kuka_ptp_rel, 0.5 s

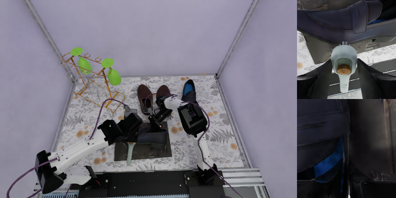R joints 26 134 92 -64 -58 -38, 258 -35 38, -49 70 -52, 57 -20 -80, 9. L joints -55 77 70 -57 -16 -43, 187 76 175, 47 -18 -87, -18 -98 10, 43. Camera -123 -7 973, 56 -1 -83, -2 -100 0

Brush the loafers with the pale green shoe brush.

R: PTP_REL {A1 -0.01, A2 0.09, A3 0.41, A4 -0.67, A5 0.22, A6 0.10}
R: GRIP(0.0)
L: PTP_REL {A1 -10.90, A2 7.68, A3 2.27, A4 3.88, A5 -7.69, A6 -11.59}
L: GRIP(0.0)
